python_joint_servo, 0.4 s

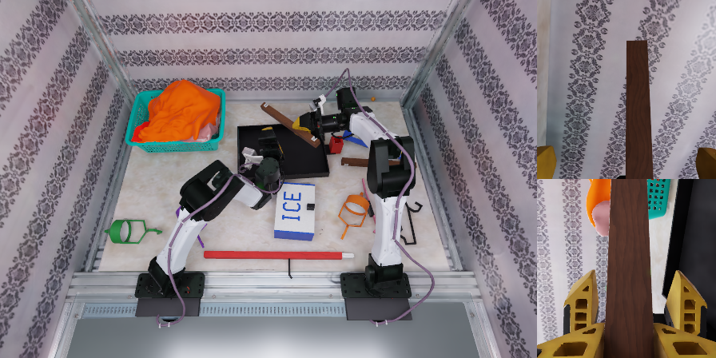R joints 7 129 101 -30 -72 29, 473 -83 168, 4 96 -26, 6 -27 -96, 22. L joints -46 132 66 72 -44 -101, 464 -3 138, 100 -3 6, -5 25 97, 77. Camera -164 -4 945, 50 2 -87, 0 -100 -2
right.servo_j([0.128, 2.248, 1.768, -0.528, -1.260, 0.505])
right.gripper.move(0.022)
left.servo_j([-0.805, 2.312, 1.147, 1.252, -0.768, -1.771])
left.gripper.move(0.077)

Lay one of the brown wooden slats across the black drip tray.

right.servo_j([0.129, 2.243, 1.762, -0.533, -1.259, 0.502])
right.gripper.move(0.000)
left.servo_j([-0.782, 2.333, 1.213, 1.177, -0.722, -1.772])
left.gripper.move(0.076)
